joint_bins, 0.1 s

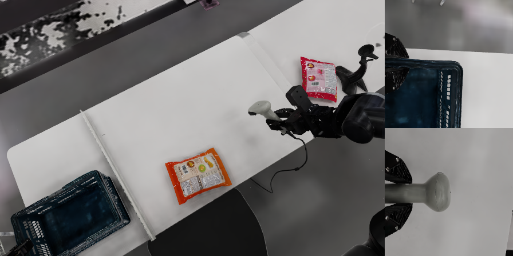R joints -58 -96 96 -114 -84 16 -9, 359 -427 142, 52 13 -85, 23 -97 -1, 31. L joints -92 81 -116 -86 98 38 2, 443 510 151, 38 -6 -92, -4 -100 5, 13. Camera 225 17 1068, 27 -17 -95, -54 -84 0

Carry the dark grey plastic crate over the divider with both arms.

130 132 131 137 130 122 132 54 128 128 128 128 128 128 128 0
